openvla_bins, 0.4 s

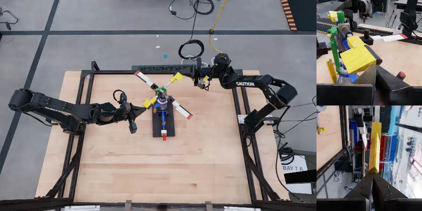R 117 -162 949, -99 -1 10, -9 -40 -91, 0. L -66 18 876, 90 -20 39, 35 86 -36, 0. Camera 1023, -2 -40 -92

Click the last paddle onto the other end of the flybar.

127 128 128 129 129 129 0 128 128 128 128 128 128 0
